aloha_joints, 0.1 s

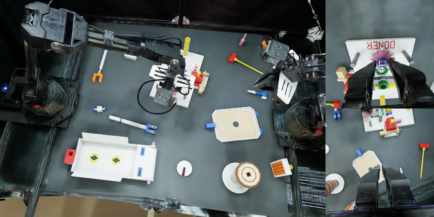R joints 0 -46 46 -12 59 25, 33 -234 211, 18 51 -84, 94 -34 0, 3. L joints 10 26 -2 0 65 112, 84 15 49, 0 0 -100, 23 97 0, 21. Camera -305 21 802, 38 2 -93, 9 -100 1
[0.176, 0.462, -0.032, -0.004, 1.136, 1.949, 0.32, -0.002, -0.804, 0.795, -0.212, 1.035, 0.434, 0.04]

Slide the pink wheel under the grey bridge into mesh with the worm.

[0.187, 0.466, -0.041, -0.001, 1.136, 1.961, 0.00, -0.002, -0.804, 0.795, -0.212, 1.035, 0.434, 0.04]
